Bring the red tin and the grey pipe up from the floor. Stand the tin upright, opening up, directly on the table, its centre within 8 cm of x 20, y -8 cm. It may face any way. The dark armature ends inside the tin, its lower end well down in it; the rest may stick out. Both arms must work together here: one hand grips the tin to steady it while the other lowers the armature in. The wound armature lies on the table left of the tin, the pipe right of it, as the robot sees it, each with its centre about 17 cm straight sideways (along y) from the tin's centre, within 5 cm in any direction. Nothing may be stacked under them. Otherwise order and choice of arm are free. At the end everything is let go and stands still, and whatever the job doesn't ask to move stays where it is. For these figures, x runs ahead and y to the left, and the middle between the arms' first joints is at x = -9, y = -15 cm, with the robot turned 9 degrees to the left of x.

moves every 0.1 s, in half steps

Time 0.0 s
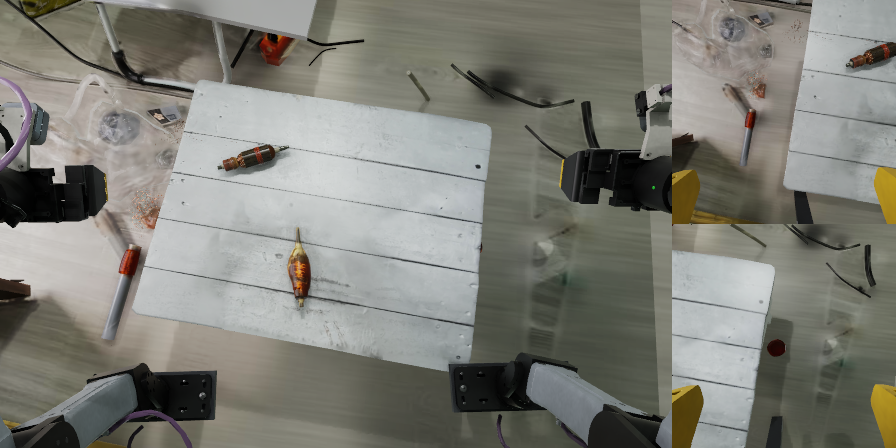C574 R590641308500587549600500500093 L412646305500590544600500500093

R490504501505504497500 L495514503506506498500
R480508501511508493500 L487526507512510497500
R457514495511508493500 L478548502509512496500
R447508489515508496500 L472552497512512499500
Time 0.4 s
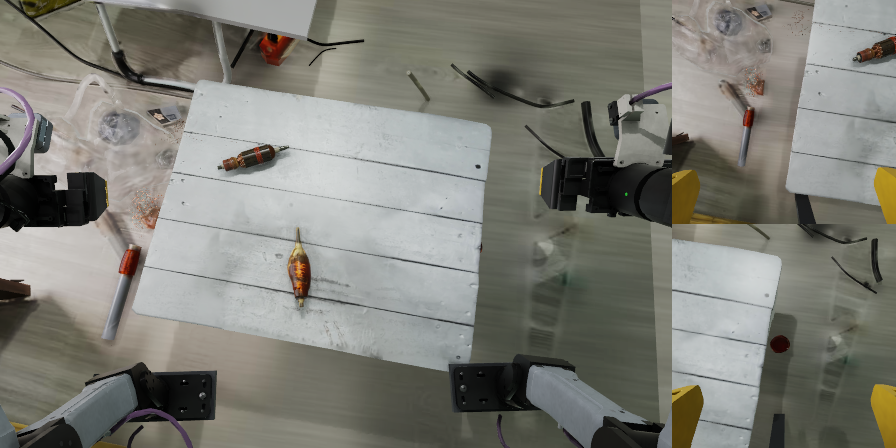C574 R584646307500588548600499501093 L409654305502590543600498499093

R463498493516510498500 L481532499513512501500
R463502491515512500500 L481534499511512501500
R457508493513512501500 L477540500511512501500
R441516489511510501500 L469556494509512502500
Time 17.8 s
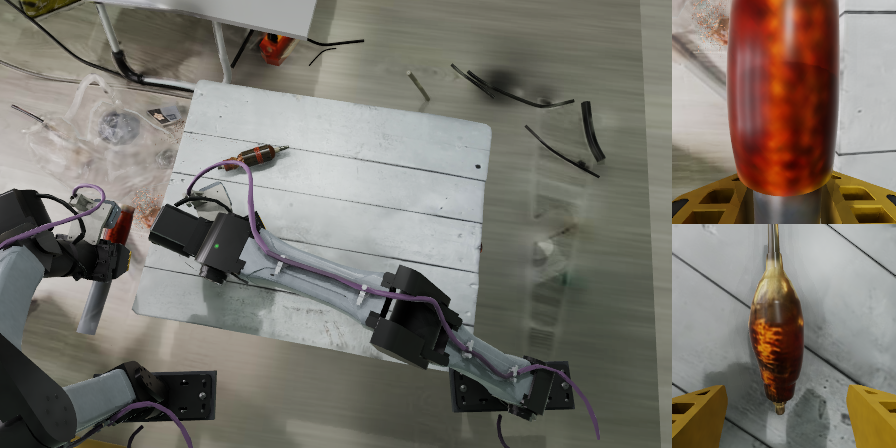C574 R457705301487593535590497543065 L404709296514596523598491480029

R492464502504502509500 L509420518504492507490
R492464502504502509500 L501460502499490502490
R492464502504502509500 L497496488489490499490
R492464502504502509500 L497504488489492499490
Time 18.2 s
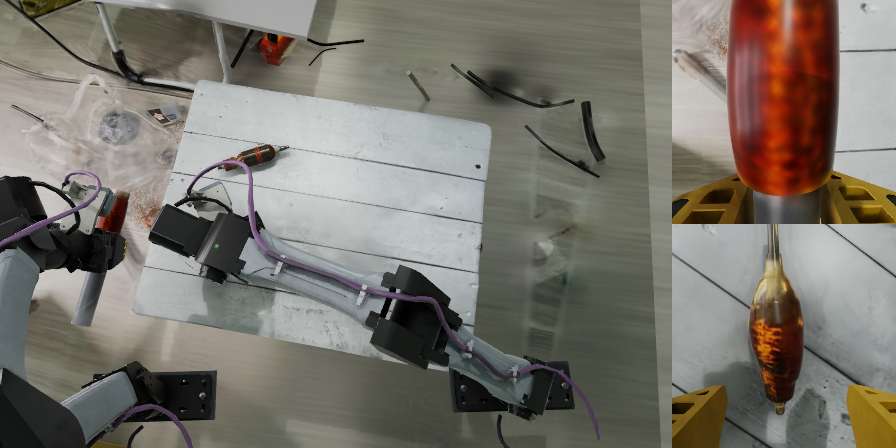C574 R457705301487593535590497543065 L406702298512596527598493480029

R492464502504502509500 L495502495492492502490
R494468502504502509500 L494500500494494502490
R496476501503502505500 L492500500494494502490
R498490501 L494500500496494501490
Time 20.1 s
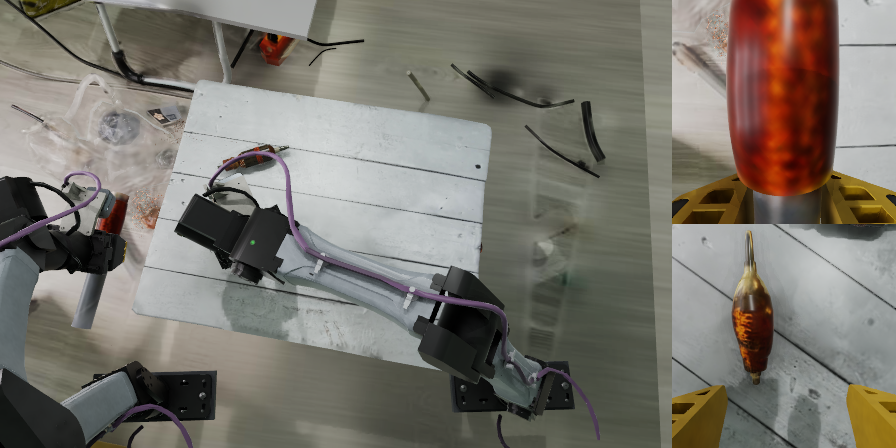C574 R467694302478591536590504544065 L405702297511596525598493482029

R522460513507486525500 L510502497496496501490
R529484507507484519500 L523504492494496502490
R555500498503484512500 L535506485492494502490
R538492504504486514500 L528506482494494500490
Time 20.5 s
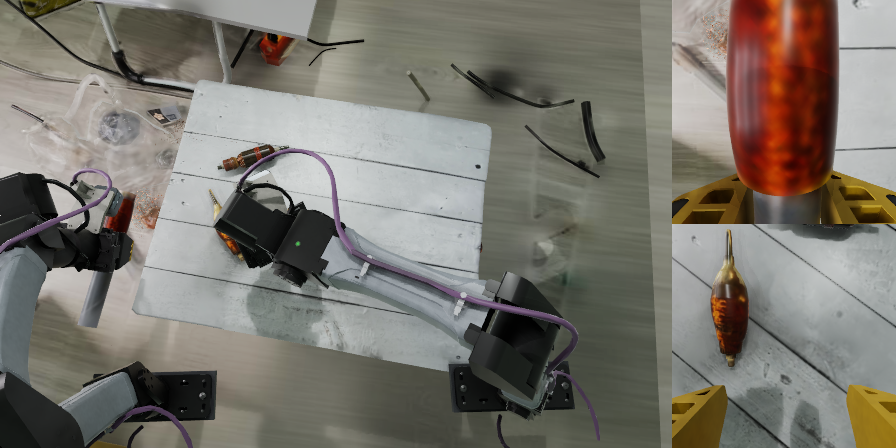C574 R477691302474589537588506547065 L409701297511596524598493482029

R534478512507486519528 L534504481494492502490
R538480511509484518528 L541502483494492502490
R559490505510484516515 L556500485496494501490
R541490508508486514500 L542502485496494501490
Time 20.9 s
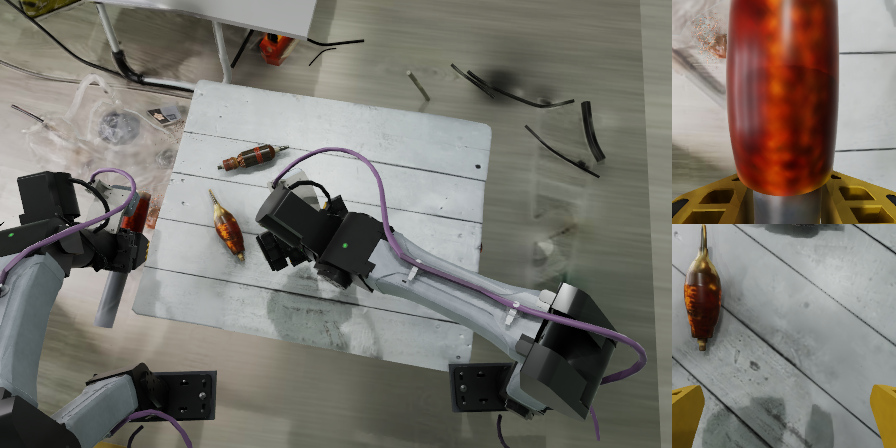C574 R489690302471587539587507549092 L416700297511596524598494481029

R539488508510484516500 L543502484496490501490
R540488510510482516500 L552502486497490503490
R559496505510482514500 L567498487497492503490
R541492508510484514500 L551500489497490503490
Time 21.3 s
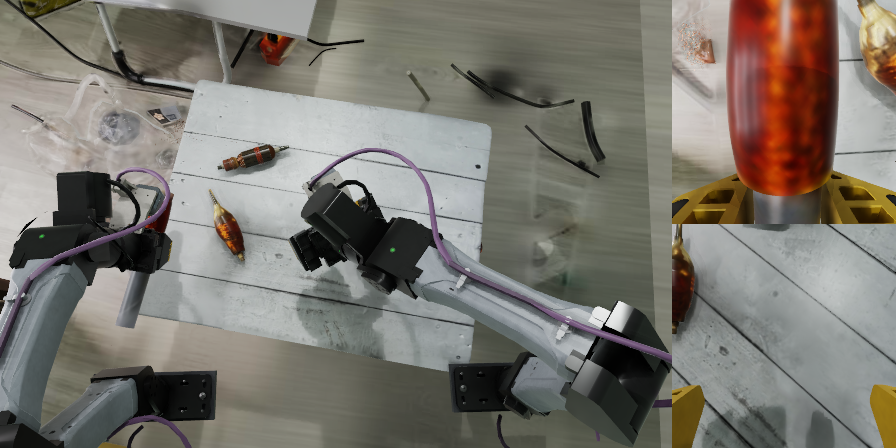C574 R499689303468585541585507551092 L425699297511596525598494480029

R539490508512482515500 L548498494497486505490
R541492508512480515500 L554494500499486504490
R560498507512480513500 L569488509502488506490
R541494508512482513500 L551486513503488503490
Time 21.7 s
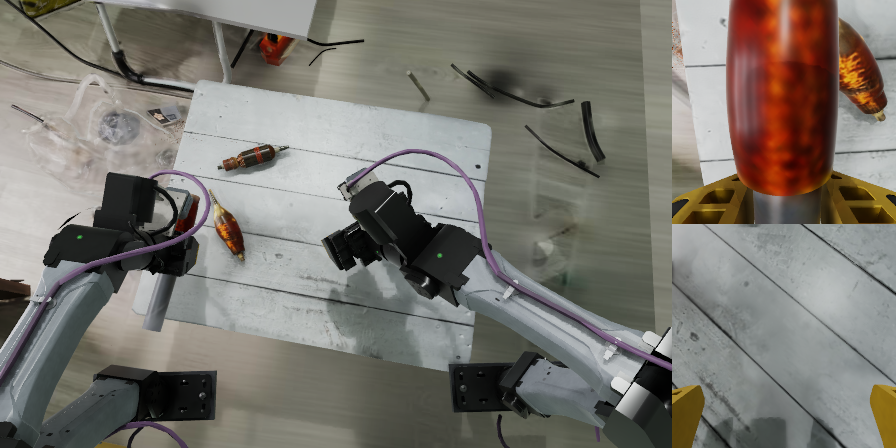C574 R513689304465582545584507554092 L438698295510597523598494479029

R537492507514480513500 L549482520505484505490
R541496506514476513500 L556486523503484505490
R560500507516478512500 L570488521503488505490
R543496507514480513500 L556492518503488503490
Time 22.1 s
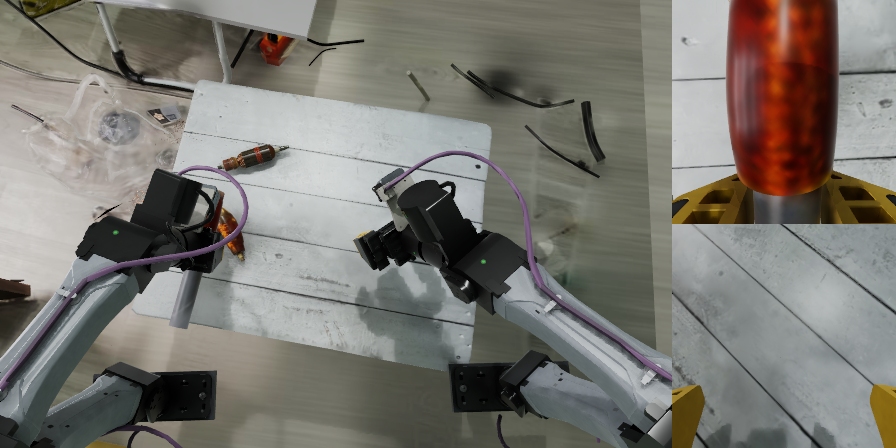C574 R525689305462580547583506556092 L449696296510597524598495480029

R538494504516476512500 L552494517503486505490
R539496506518474512500 L558494518503486505490
R557502506517476510500 L573494518503488505490
R541498506515478511500 L558494516505488505490
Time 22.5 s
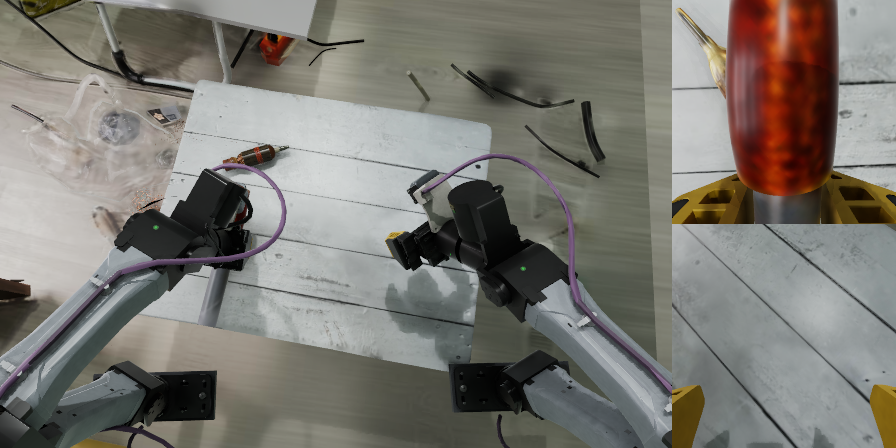C574 R537690306460577550581504558092 L460695297509597524598496481029

R535502499513474509500 L554498515505486505490
R537512492508472508500 L558498516505486505490
R554520486506474509500 L573500518504488507490
R539518484506476507500 L560500515503490505490
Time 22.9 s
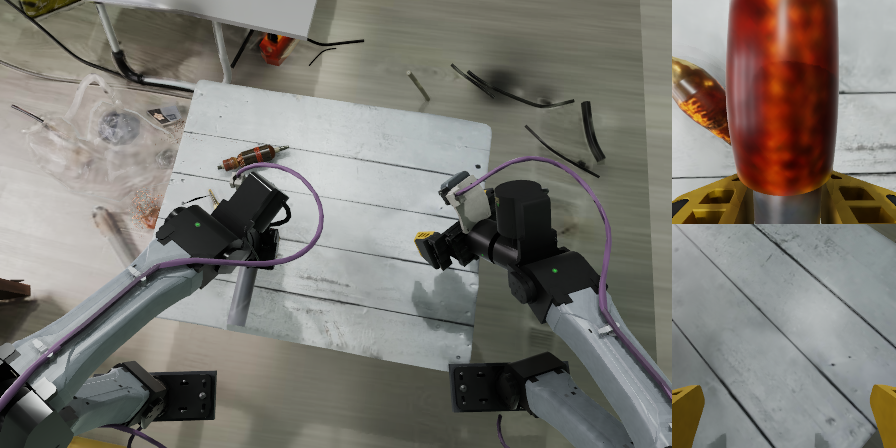C574 R549691306459575552580503560092 L471695297508597524598497482029

R536522478503472510500 L558502516505490505490
R539530473499472511500 L557504514505490505490
R553538472497474511500 L571504517506490507490
R534536471497474511500 L559506513503492505490
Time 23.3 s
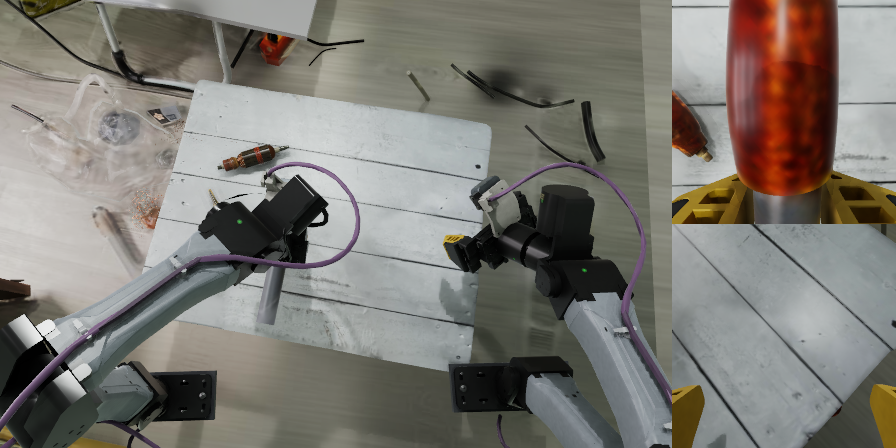C574 R561694306457574552579502562092 L483695298507597525598497483029

R522532474500472515500 L562506515503490505490
R519530478500472516500 L564508514504490507490
R528528482503474518500 L576510515504490509490
R512522482502478516500 L556512508504492507490
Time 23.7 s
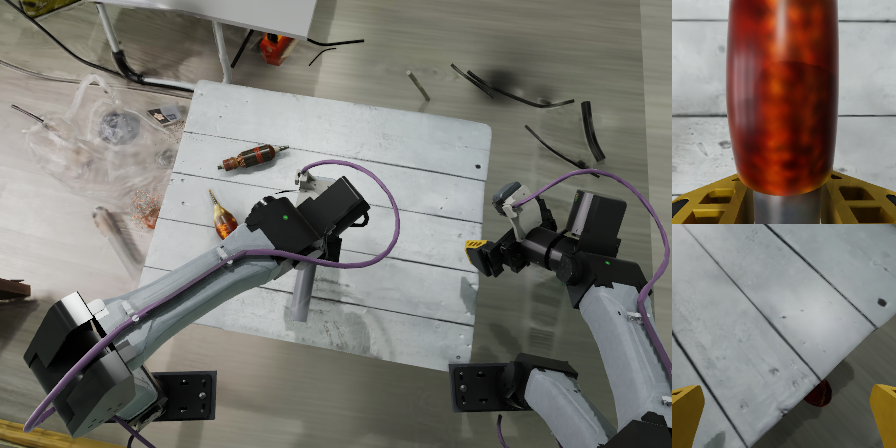C574 R570698305454574550576504564092 L495695298507596525599497484029

R506508490508476516500 L552514509504492507490
R506496500514478515500 L554516511504492509490
R519492508515480517500 L574516516504492509490
R508488508514484515500 L556518510504494507490
